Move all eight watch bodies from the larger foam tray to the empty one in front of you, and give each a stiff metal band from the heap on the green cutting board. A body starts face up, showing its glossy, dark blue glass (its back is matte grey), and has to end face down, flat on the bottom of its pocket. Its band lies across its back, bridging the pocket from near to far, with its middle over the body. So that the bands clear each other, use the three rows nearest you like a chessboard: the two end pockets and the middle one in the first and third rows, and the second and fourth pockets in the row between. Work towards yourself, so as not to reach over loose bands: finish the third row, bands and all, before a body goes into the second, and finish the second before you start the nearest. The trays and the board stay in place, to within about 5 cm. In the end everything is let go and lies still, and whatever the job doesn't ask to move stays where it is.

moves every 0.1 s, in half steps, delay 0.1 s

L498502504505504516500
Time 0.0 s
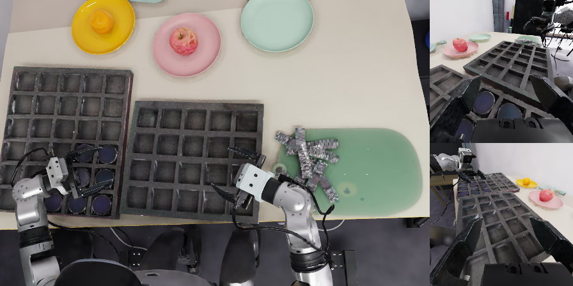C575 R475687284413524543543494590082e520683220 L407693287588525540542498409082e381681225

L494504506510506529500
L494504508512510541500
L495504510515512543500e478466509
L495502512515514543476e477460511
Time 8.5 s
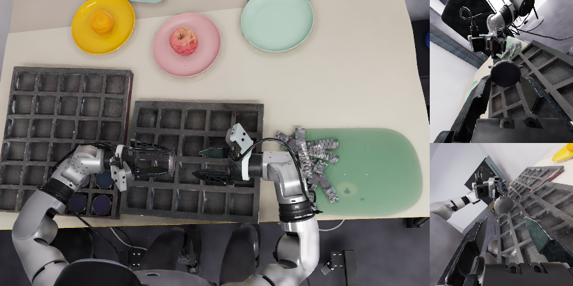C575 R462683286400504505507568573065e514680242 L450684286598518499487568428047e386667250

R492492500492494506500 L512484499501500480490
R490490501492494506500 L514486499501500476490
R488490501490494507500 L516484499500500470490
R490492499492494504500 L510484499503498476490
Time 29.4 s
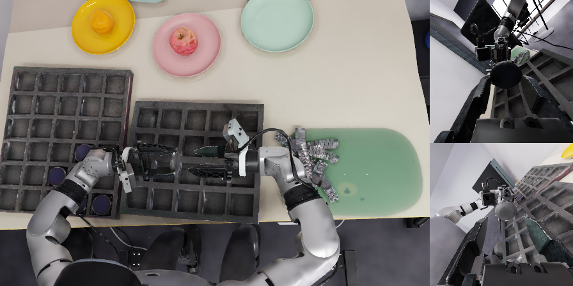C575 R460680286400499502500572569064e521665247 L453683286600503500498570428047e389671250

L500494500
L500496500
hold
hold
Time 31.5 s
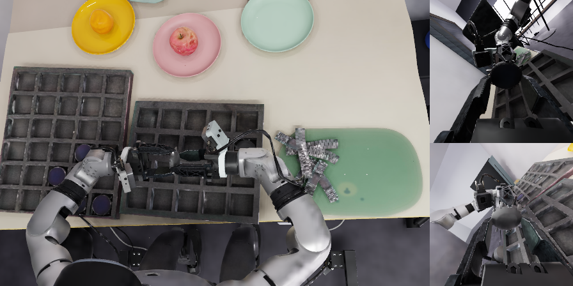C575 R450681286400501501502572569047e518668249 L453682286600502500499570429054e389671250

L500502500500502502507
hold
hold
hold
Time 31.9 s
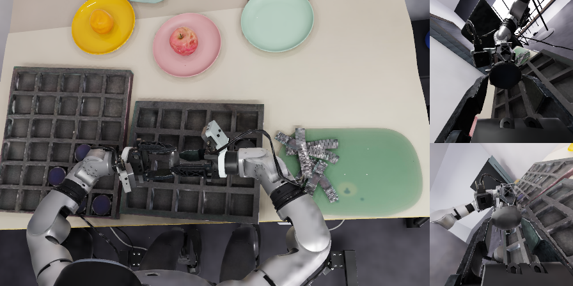C575 R450681286400501501502572569047e518668249 L453683286600503499498570428058e388670250

R508502500501500490490 L484498499500500506500
R516502501501502482490 L470500500501500512500
R518504503502502470490 L462504498501500526500
R512504507502504466490 L464506498500500536500
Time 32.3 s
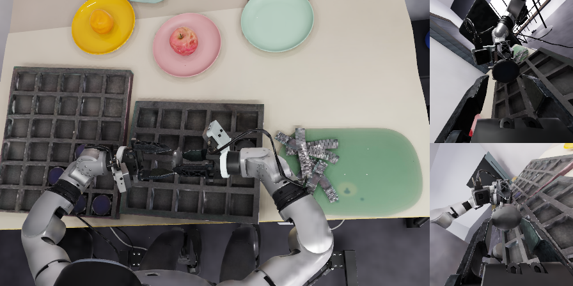C575 R452683286401511502510572569047e519666249 L448682286600510500493570429058e386667249

R509504510502504464490 L454510497500500542500
R507510512502504464490 L448518493499502544500
R507514514502504462490 L436522494499500544500
R507518516500506462490 L428520494499500544500
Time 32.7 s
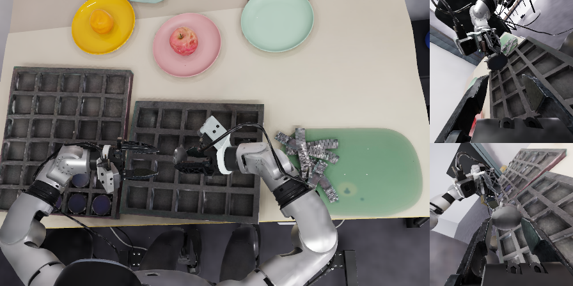C575 R453683288406533505526566571047e519660251 L438684286594535500474567430058e381659247

R507520518500506462490 L422520495499500544500
R507520518500506462490e483490519 L420522495498500542500
R507516514501506474490e485500515 L442516497500498528500
R507512518502506474490 L438516498500498528500
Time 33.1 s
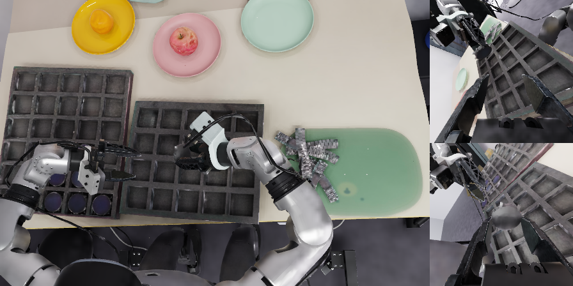C575 R453687290415552506540559570047e516657254 L426687285583556499459558430058e378654244

R507510524504508472490 L430518496500500532500
R505512518503504476490 L434518498502498530500
R505516516501506474490 L432520498500498530500
R505516520502506472490 L424522496500500536500
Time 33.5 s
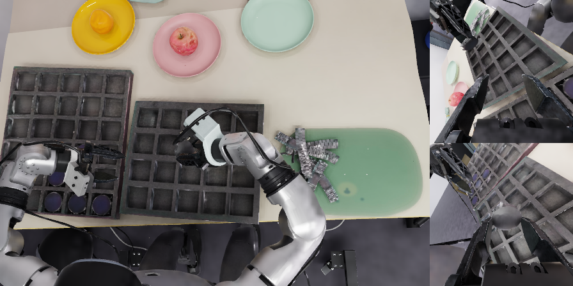C575 R454689293423563510551550570047e513656257 L416689283573569498450551430058e377651243

R503512516501504476490 L432518498500500530500
R507516518501506474490 L428520496500498532500
R505518520502506470490 L422522495500498536500
R503514516503504476490 L434518496502498532500
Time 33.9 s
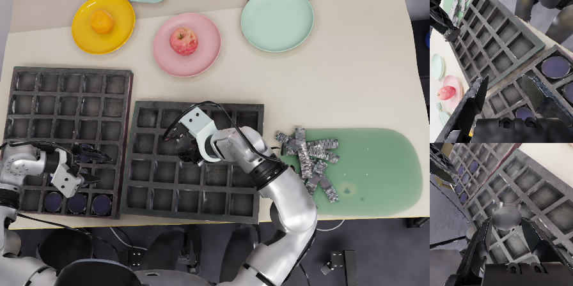C575 R454691296435575512559540570047e509654260 L404692283558581498440541431058e376650242

R507516516502506472490 L432520496500498534500
R507518518502508468490 L424524494500498538500
R503518518504508464490 L416526495501498546500
R507520518504508462490 L417526493501498548500
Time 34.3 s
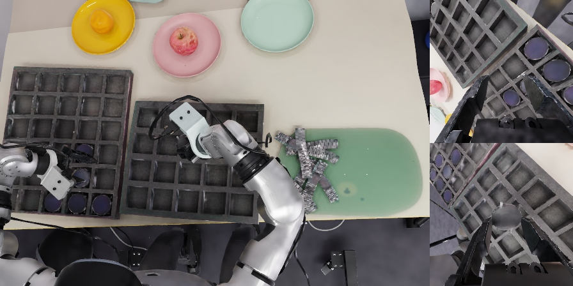C575 R454694298449585516567527569047e503652263 L393695282540592499433529432058e376649241

R511520517506510460490 L430526494499500548500
R509520516506508460490 L438524496499498548500
R511520511504508462490 L454522497501498548500
R513520509504508462490 L462520498501498548500
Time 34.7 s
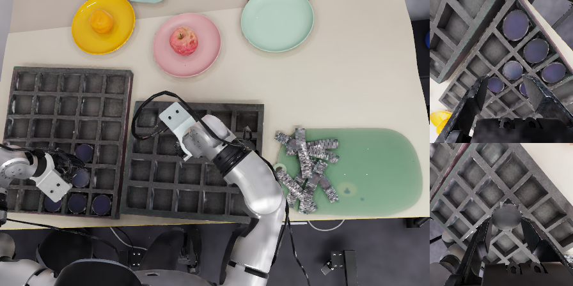C575 R454698300470593519573510568047e495651266 L383699281514599499427509432058e376647240

R512520507502508474490 L476522501502498532500
R508520506503504488490 L486524503501498518500
R508516508504502496490e498518500 L488524499500498508500
R506516506 L492524496
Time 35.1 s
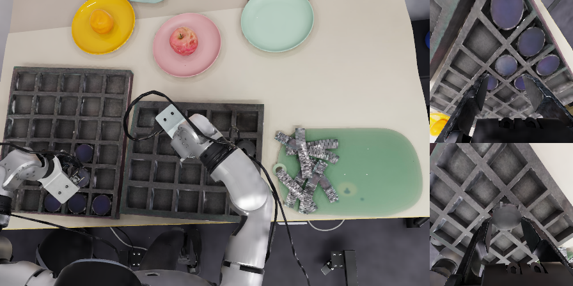C575 R454702300479596520575503566047e491652266 L381702282501600500426500433058e375647239

R506512508 L492524496
R504510508 L492522498
R502512506 L492522498
R500510504 L492518496
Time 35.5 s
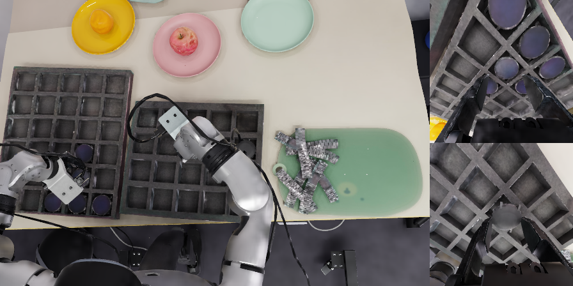C575 R455704300480596521576502566047e492655266 L381705282501600500425501434058e375648240

R502506504 L490512497
R504502504 L490506497
R504500504 L490504497
R504500504 L490506497
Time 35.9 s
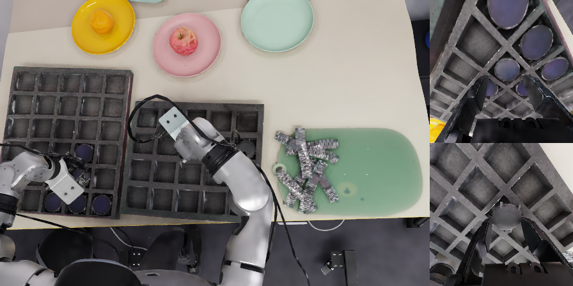C575 R455705300480596521576502566047e491655266 L381706282500600500425500434058e375649240

R502500504 L490504497
L492504498
L496502498
hold
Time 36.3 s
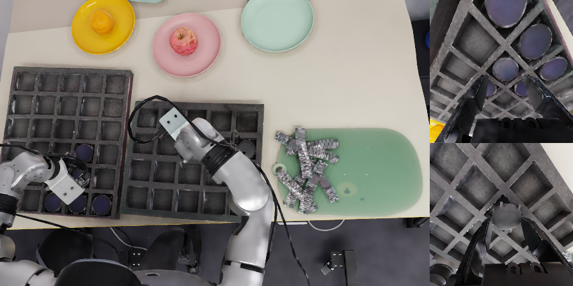C575 R455705301481596521575501566047e491655266 L380707281499600500426499433058e375649240

hold
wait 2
R496502500 L500510500
R490504501 L502520500
R492510500 L502524500
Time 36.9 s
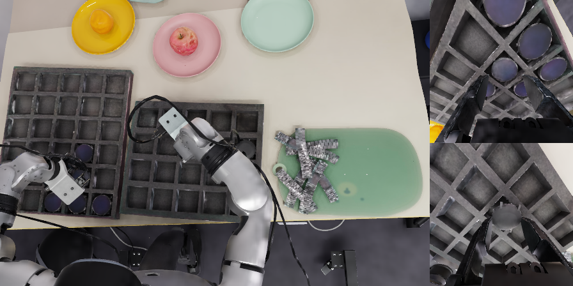C575 R454705301480596521575501566047e491655266 L380709281499600499426499433058e375649240

R498516500 L500522500
R502514494 L500516502
R501514484 L500512502
R501510484 L500508502
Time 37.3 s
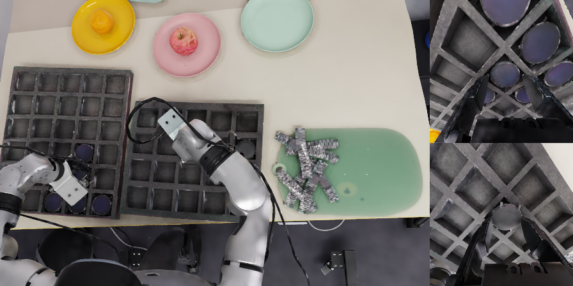C575 R454707300482596522575499566047e491656266 L380711281499600500426499433058e376650240

R499506490 L500506500
R502510496 L500504500
R500514496 L502504500
R502512496498502500514 L502504500500498500479
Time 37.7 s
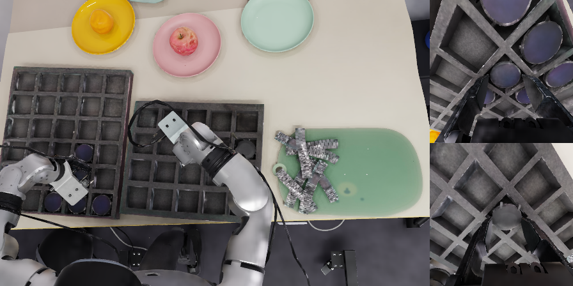C575 R454708300481595523576500566047e491657266 L380711281499600500426499433057e376651240

R502510496498500500509 L502504500500498500479
R502508494496500500505 L500502500498500500488
R502508494 L500502500498500500489
R502508494 L502502500498502498489
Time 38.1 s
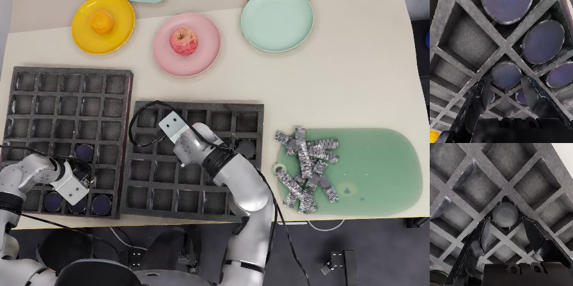C575 R454708300481595523576500565055e492658266 L380712281499600500426499433048e376651240

R500508492
R500488492498498502500 L502480500
R500470494498498506500 L502460500
R500462492499498522500 L512454501501500482490
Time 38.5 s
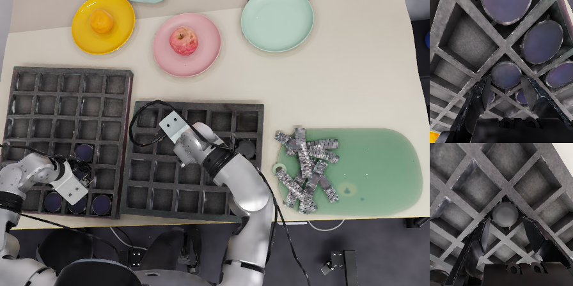C575 R454708299480596521575501566055e494658265 L380710281499600498427498432048e376651241

R498460498502500538500 L520458503502498464490
R498460496505500548509e563522478 L534462506503498454490
R496460496507498548509e559524475 L547460511503498450490
R500458496507500548506 L563458512505500450490
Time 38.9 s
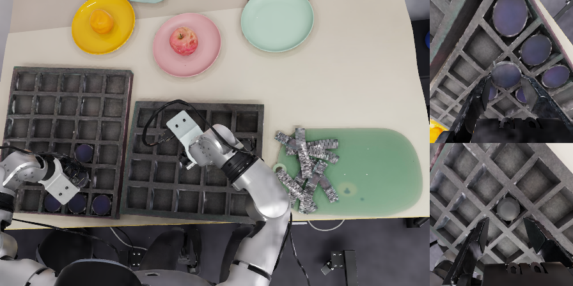C575 R455703297459589520573519565063e502660262 L384705280521598497429513431048e376650241

R502452498509500548500 L573456514505500450490
R502454492507498546500 L579456509503498454490
R502452492509498546500 L583460509501498454490
R502462496508500534500 L564470506502500466490
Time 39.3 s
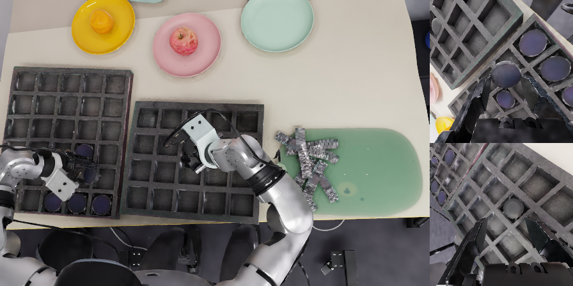C575 R457698295438575521566537565064e511663256 L397699282547588498436532431048e376651242

R504464496508500532500 L563470508502498468490
R504464494506500534500 L571468510502498466490
R508466496506500532500 L569470508502498468490
R508464496506500532500 L573468508502500466490
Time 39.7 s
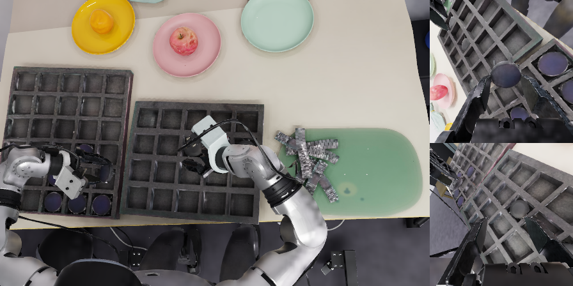C575 R458694292423561521557549566064e517666250 L410695283563577498444544430048e377652243

R508464494506500534500 L577466510502500464490
R510468493506502530500 L573466512502498466490
R510466493508500532500 L575466510502498466490
R510464493508500536500 L579466509504498464490
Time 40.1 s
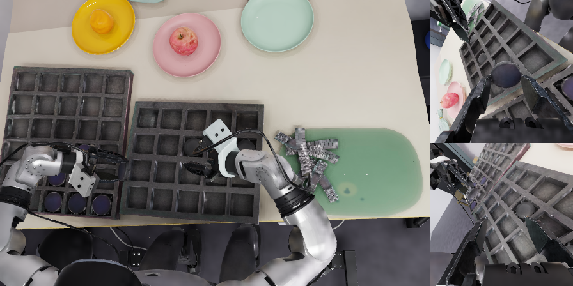C575 R459691290415548521549558566064e520668246 L420692284575566498452552429048e378653244

R512470495508500530500e510518473 L571468508504500466490
R510468495508500532500 L571466510504498464490
R510466493506500536500 L575462512504498460490
R508472494506500530500 L563468508502500468490
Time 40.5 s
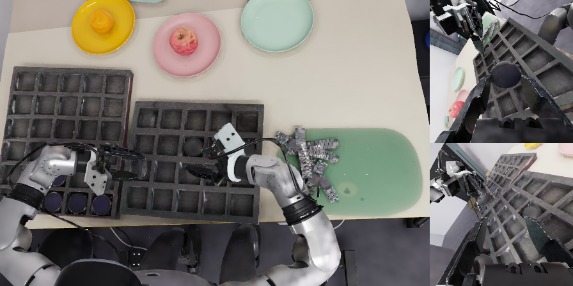C575 R460688288407530521536566566064e522671241 L434689284587550498464560428048e379656246

R506474496506500530500 L557468509502500468490
R508476498506500530500 L551470509502498466490
R508480498504500530500 L551470509504498466490
R508482500504500528500 L541470510504498468490
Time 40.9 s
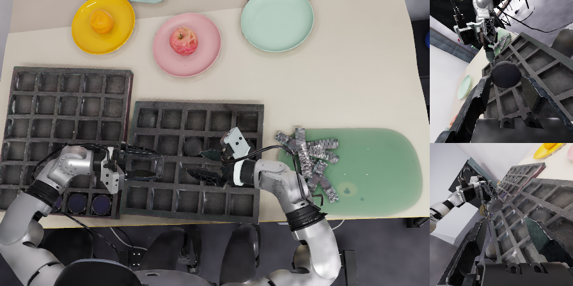C575 R460685286403513521524570567064e522674238 L443687285594533498476564427048e382661248

R506484498503500526500 L533472508504498472490e516532505
R506488500503502524500 L526476506504500474490e514532503
R506490500503502520500 L520478507507498478490
R506490502503502514500 L514478507507500484490
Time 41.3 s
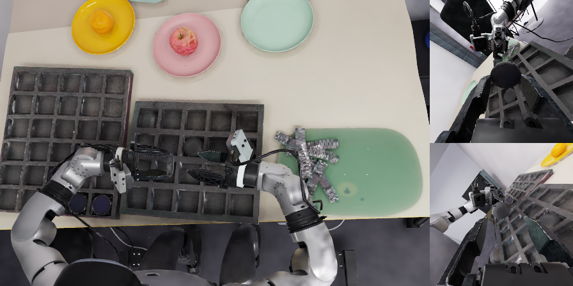C575 R460683286402499520513572568064e521676237 L449685286598519499486567427048e385667249

R502492500503500514500 L514480505505500482490
R500492500503500518500 L516480505505500478490
R498494500503500522500 L516480503504498472490
R500498500501500520500 L512478505504498474490
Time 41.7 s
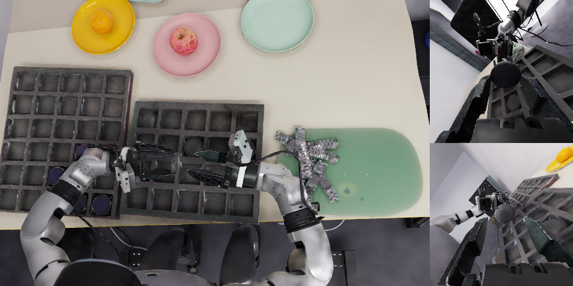C575 R460682286403488519505572569064e519678236 L452685286600509499493568427048e387670250

R502500500501500512500 L506480504505500484490
L500482504506500492490
L498484502504500496490
L498484502504500496490
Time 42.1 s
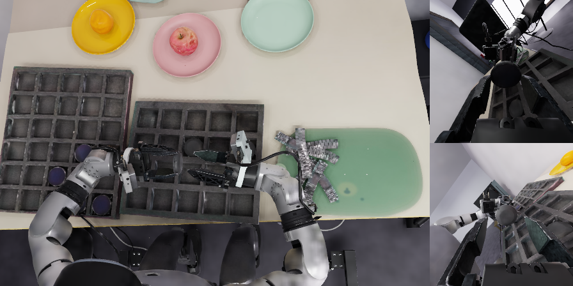C575 R460682286403483519501572569064e518680236 L453684286600504499497569427048e389672250

L498484502504500496490
L500484502504500496490
L500488502
L500490502
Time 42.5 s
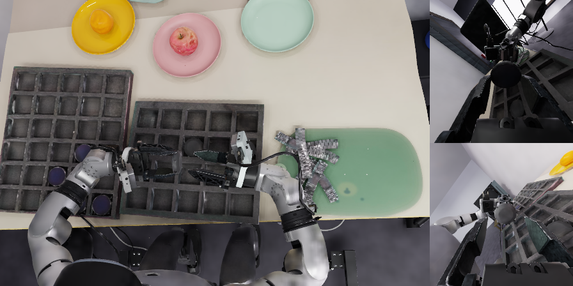C575 R460682286403483520501573569064e518680236 L453683286600503500498569428048e389672250

L500494502
hold
hold
hold
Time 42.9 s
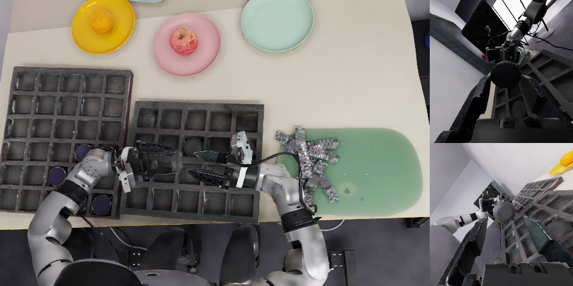C575 R460682286403483519501572569064e518680236 L452682286600502500498570428048e389672250

hold
R474498501
R450498501
R446498501
R458498498
R474498499
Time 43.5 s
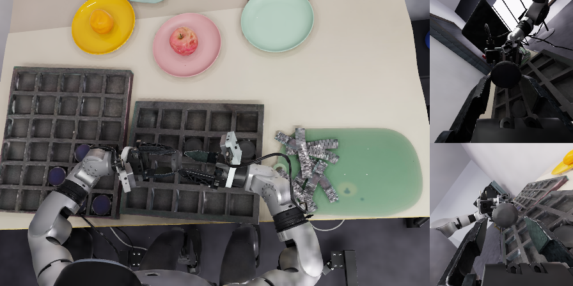C575 R453682286404483520502573569064e516682237 L452682286600502500498570428048e389672250

R482498499
R488498499
R490498499
R492496498500498500472
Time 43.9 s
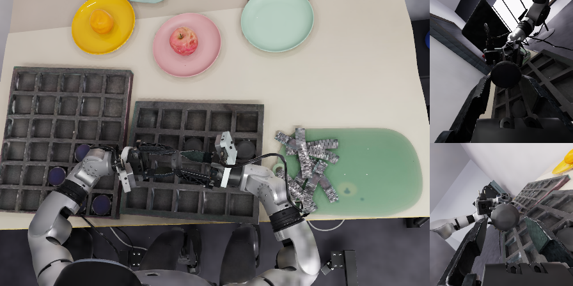C575 R452682286404483520502573569064e515683237 L453682286600502500498570428048e389672250

R492496498500498502472
R492496498500498502483
R494498498500500500489
R494498498500498500489
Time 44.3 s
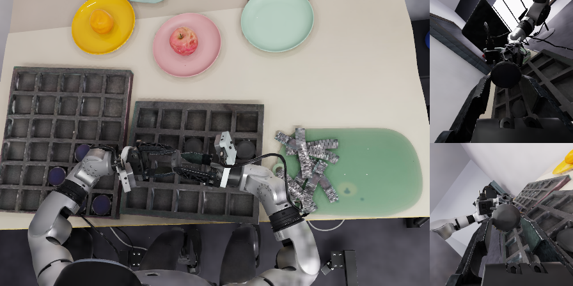C575 R451682286404483520502572569048e515683238 L452682287600502500498570428048e389672250

R494498498500498500489
R496500498 L504500498500502500514
L504500498500502500510
L502500498500500500506
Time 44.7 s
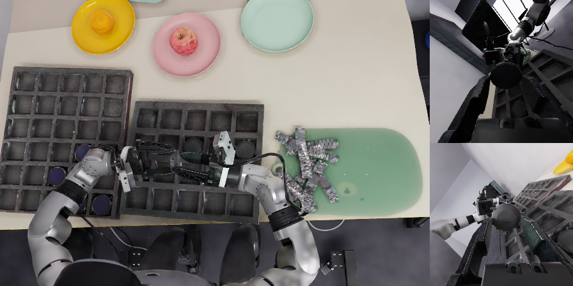C575 R450682286403483519501573569048e514683238 L453682286600502499498570429058e389672250

R504500502 L496502500
R504500502
L498504502
R510502503501504490490 L482504501498500506500
